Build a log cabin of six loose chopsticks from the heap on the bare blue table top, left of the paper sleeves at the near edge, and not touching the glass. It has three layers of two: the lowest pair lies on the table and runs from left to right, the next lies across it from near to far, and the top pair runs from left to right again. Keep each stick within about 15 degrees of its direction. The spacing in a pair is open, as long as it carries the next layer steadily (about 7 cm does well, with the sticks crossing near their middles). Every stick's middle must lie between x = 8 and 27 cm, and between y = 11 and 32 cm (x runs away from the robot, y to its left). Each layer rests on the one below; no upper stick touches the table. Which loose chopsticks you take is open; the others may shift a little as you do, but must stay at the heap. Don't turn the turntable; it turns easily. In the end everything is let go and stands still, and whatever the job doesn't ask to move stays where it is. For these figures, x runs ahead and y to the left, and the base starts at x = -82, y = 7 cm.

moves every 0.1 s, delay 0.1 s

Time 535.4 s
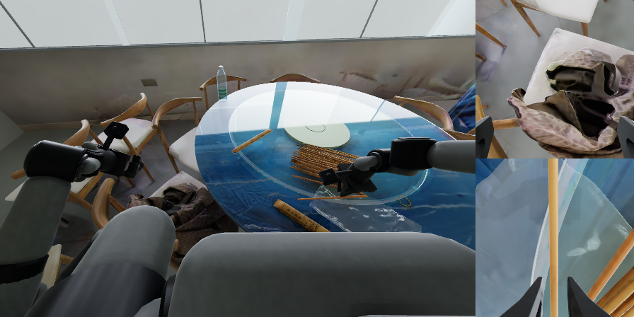C546 R590620324500600500492500600017e617516258 L410599340495577564596521482089e422584233

R503499500
R503499500
R502499501
hold
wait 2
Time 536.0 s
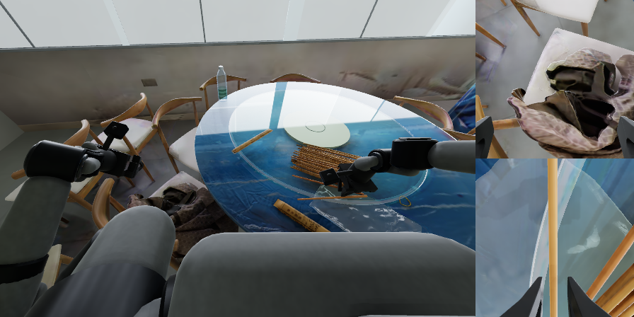C546 R590620325500600500492500600017e617516258 L410599340495577564596521482089e422584233

hold
R500501499
R500504498
R500505497
R499505498
R499505500
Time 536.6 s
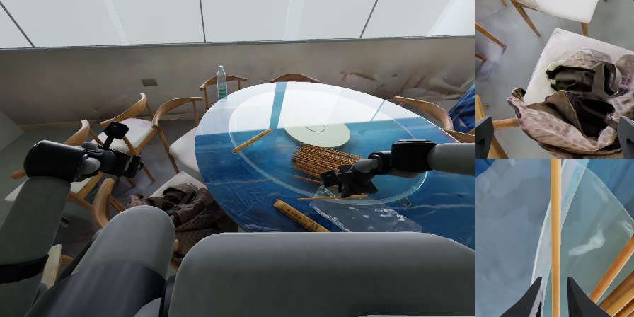C546 R591622324500600500492500600017e617517258 L410599340495577564596521482089e422584233

R500505500
R499505499
R499505499
R498504499
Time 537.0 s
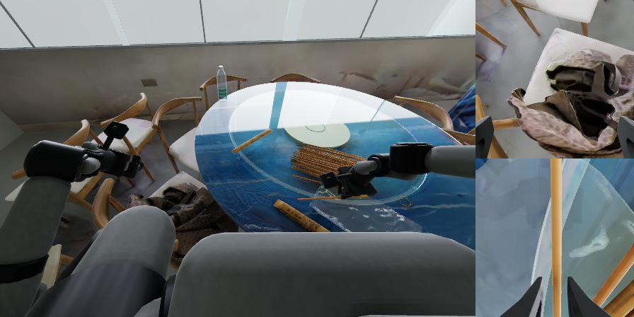C546 R592624324500600500493500600017e617518259 L410599340495577564596521482089e422584233

R498503500
R498502500
R499502500
hold
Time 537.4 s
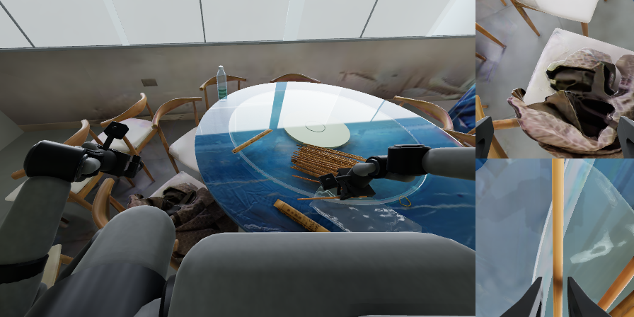C546 R591625324500600500492500600017e617519260 L410599340495577564596521482089e422584233

R499501500
R499501500
R499502500
R499502500
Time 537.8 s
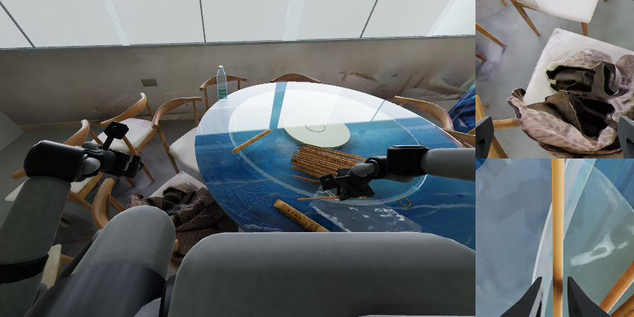C546 R591626324500600500493500600017e617519260 L410599340495577564596521482089e422584233

R498502500
hold
R499501500
R499502500
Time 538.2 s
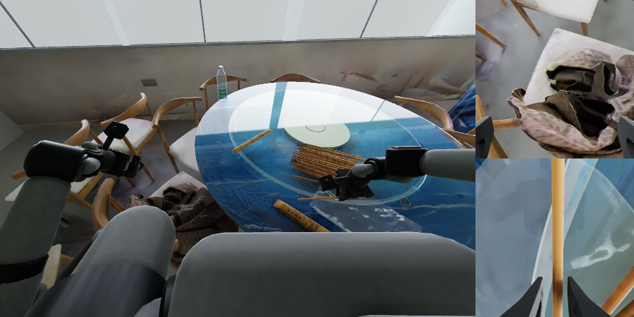C546 R591626324500600500492500600017e617519260 L410599340495577564596521482089e422584233

R499502500
R500500500
hold
R500499500
R500498499
R500497499
R499498499
R498498499500500500483
R498499499500500500483
R499496500501500500494
R499498500
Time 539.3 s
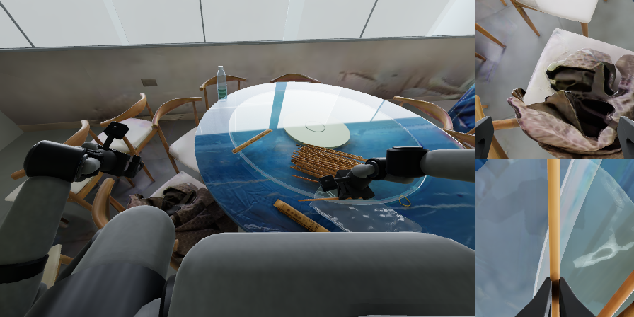C546 R591626323500600500493500600005e617519260 L410599340495577564596521482089e422584233

R498497499
R498497499
R498495500
R498492500
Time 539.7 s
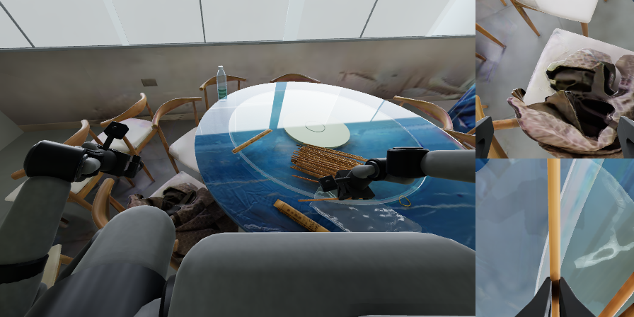C546 R591626323500600500493500600005e617519260 L410599340495577564596521482089e422584233

R498488500
R498486500
R498487500
R498489499
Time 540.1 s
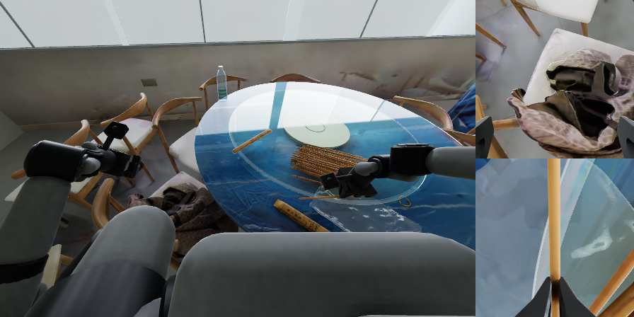C546 R592623323501600501492499600005e617517258 L410599340495577564596521482089e422584233

R497492499
R497495499
R496497499
R497497499
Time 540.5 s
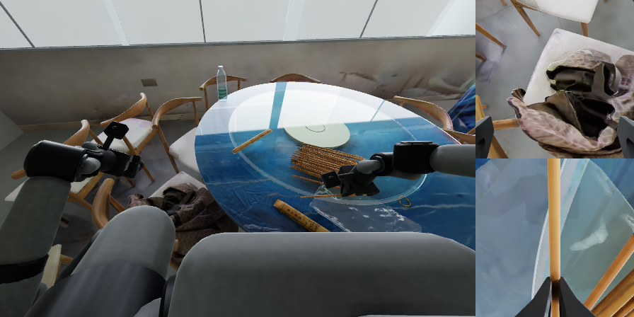C546 R592622324501600501492499600005e617516257 L410599340495577564596521482089e422584233

R497497499
R496497499
R497497500
R498498500
hold
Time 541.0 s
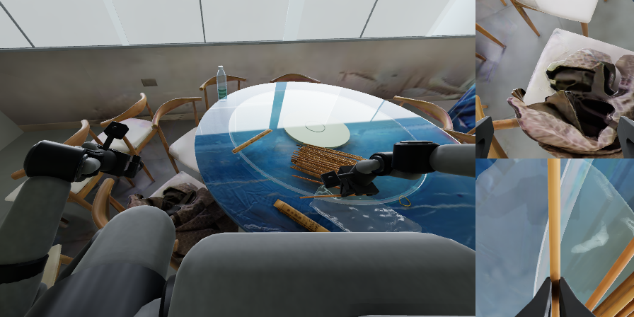C546 R591621323500600501492499600005e617516257 L410599340495577564596521482089e422584233

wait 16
R499488500
R497478501
R483476508500502500496
R471481512500504499496
R452490518501504500496
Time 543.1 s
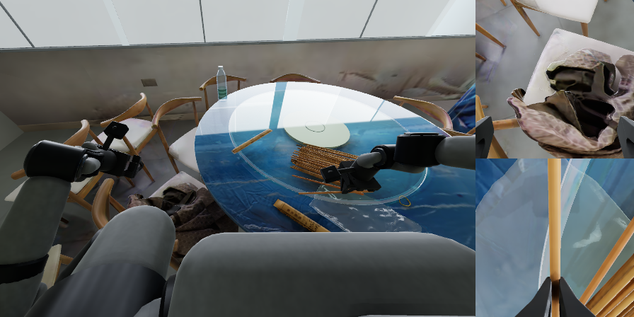C546 R588615324501600499495501600005e616515258 L410599340495577564596521482089e422584233

R440496520501505501496
R435500522501505501496
R433502522501505501496
R433504521500505501496
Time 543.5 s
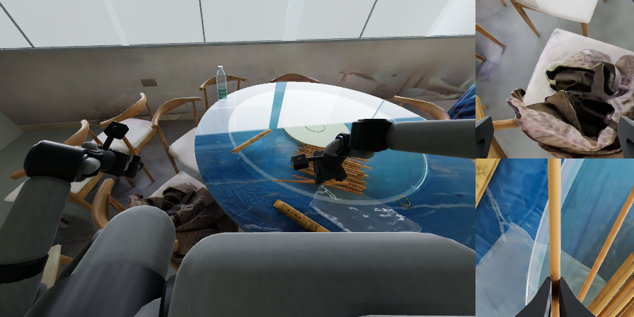C546 R566613331501600500504500600005e612522273 L410599340495577564596521482089e423584233

R435504521500506500496
R436504522500507500496
R434504521500506501496
R434504520500506501496
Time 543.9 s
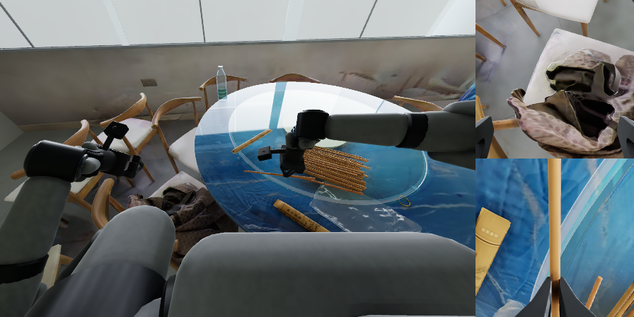C546 R540614339501600500514500599005e599534293 L410599340495577564596521482089e423584233

R434503520500506501496
R434503520501506501496
R434502520501506500496
R440508519501506500496
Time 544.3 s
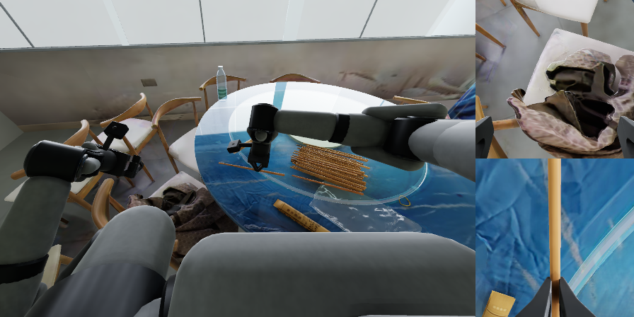C546 R515616346500600499523501597005e578545306 L410599340495577564596521482089e423584233

R445513517501505500496
R463525511
R476532507
R489533504e483510498
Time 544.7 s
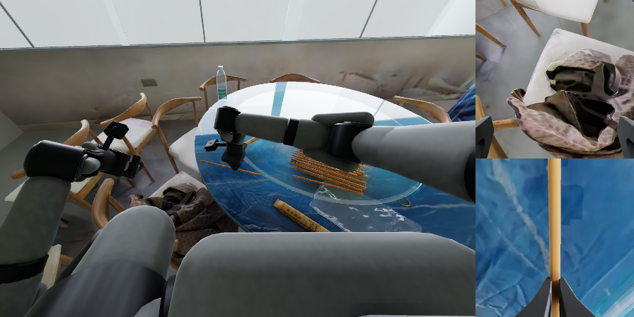C546 R496622351500600499528501596005e557551309 L410599340495577564596521482089e423584233

R499530503e491507498
R501522500
R500516502
R499508502
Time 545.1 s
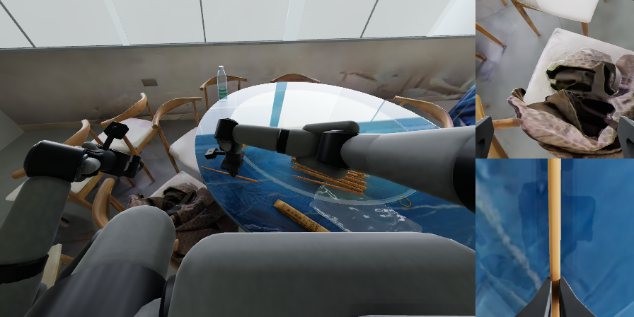C546 R495633352500600498529502596005e553555309 L410599340495577564596521482089e423584233

R501503503
R501500503
R502500503
R502500503
R502500503
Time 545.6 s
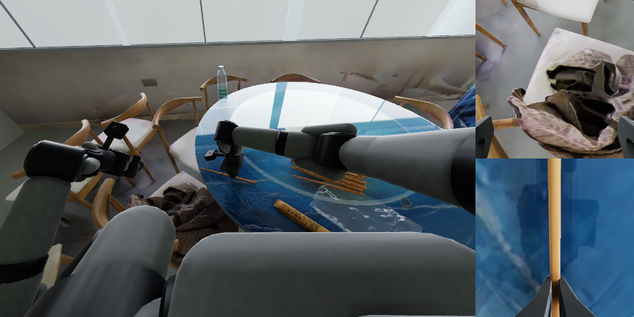C546 R495634352499600498529502596005e553556308 L410599340495577564596521482089e423584233

R501501502
hold
hold
hold
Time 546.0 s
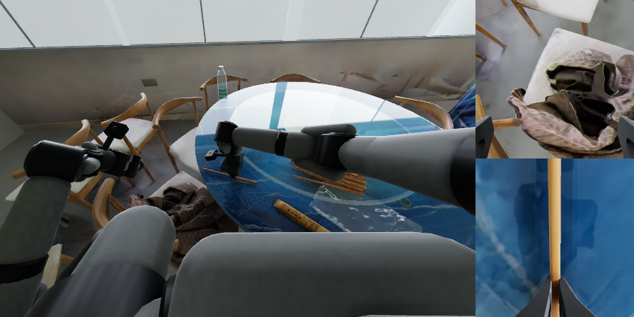C546 R495635353500600499529501596005e553556308 L410599340495577564596521482089e423584233

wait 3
R501500500
R500500500
R500501500
R500501500
R500501500
Re499493501
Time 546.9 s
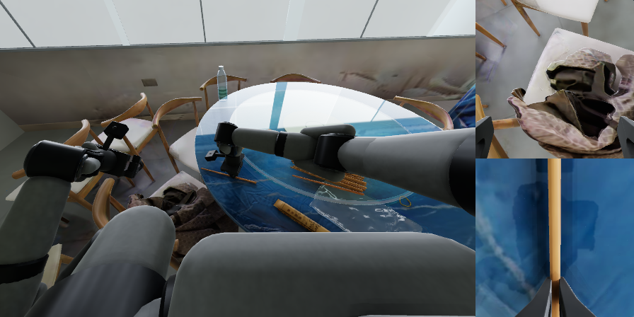C546 R495635353500600499529501596005e552556308 L410599340495577564596521482089e423584233

R500501500e499491501
hold
R500499500
R500500499
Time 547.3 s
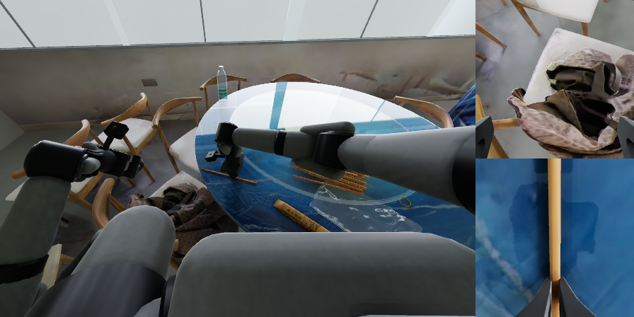C546 R495636353500600500529500596005e552555308 L410599340495577564596521482089e423584233

R500501499
R500501499
R501502499
R501502498e499493501
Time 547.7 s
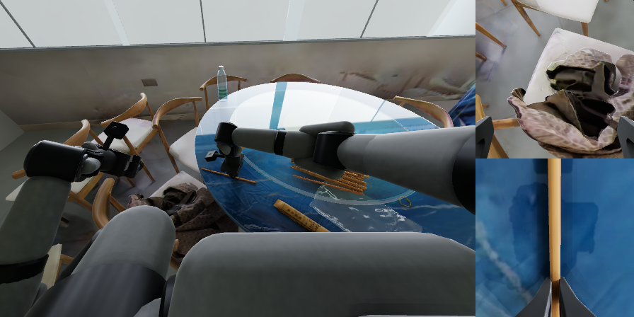C546 R495636353500600500529500596005e551555308 L410599340495577564596521482089e423584233

R500500500
R500500500500500500496
hold
R500500498
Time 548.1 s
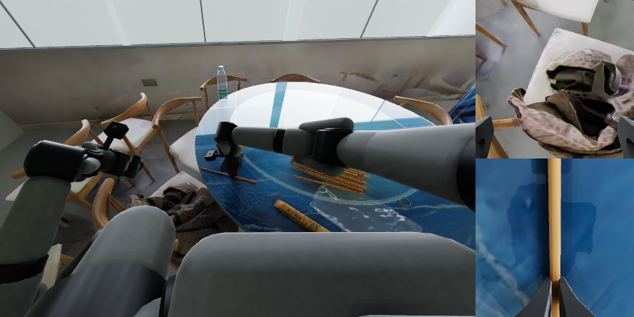C546 R495636354500600501529498596005e550553309 L410599340495577564596521482089e423584233

R500500497499500500514
R500500497499500500514
R500500498499500500512
R500500497
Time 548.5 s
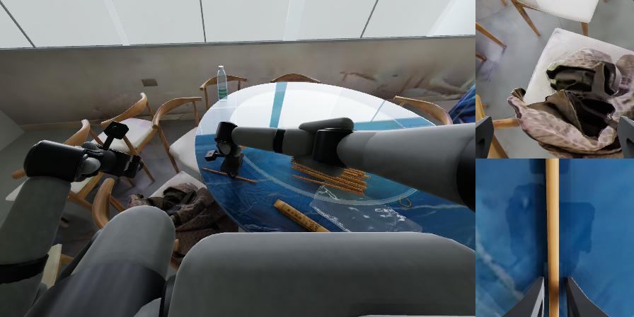C546 R495636354501600502529498596016e551553309 L410599340495577564596521482089e423584233

R500500497
R500500497
R499500497
R499489497
R500478497
R503461500
R510450506
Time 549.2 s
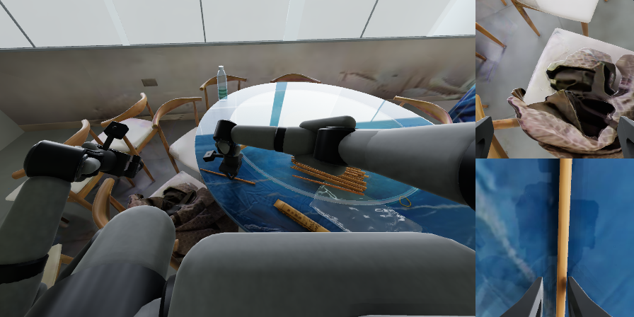C546 R494633351500600499528501596017e553551309 L410599340495577564596521482089e423584233

R530452503
R548458499502502500500
R568476497502504499500e559470490
R576489498502504498500e559469484
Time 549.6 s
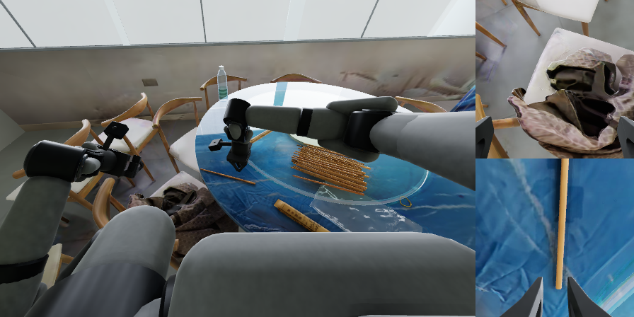C546 R505617348498600498528502596017e566542309 L410599340495577564596521482089e423584233

R575493497503502498500
R571491495
R570492493502502499500
R571492494
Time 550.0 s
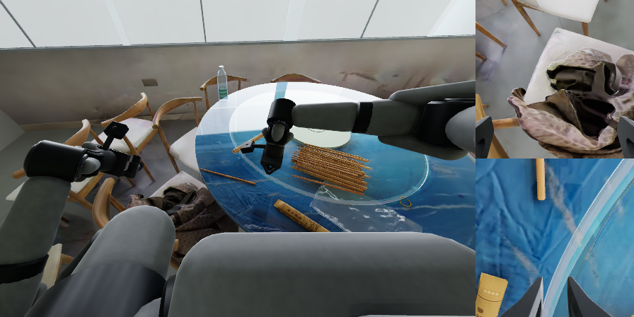C546 R533617344499600498530502595017e588532300 L410599340495577564596521482089e423584233

R571491495
R572491494502501499500
R569490495
R565490496503502499500
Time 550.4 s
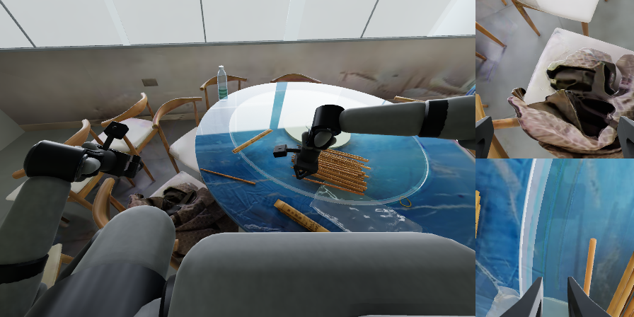C546 R560617339499600496531504595017e602523286 L410599340495577564596521482089e423584233

R555493497503501499500
R549496497
R538504498
R531509501
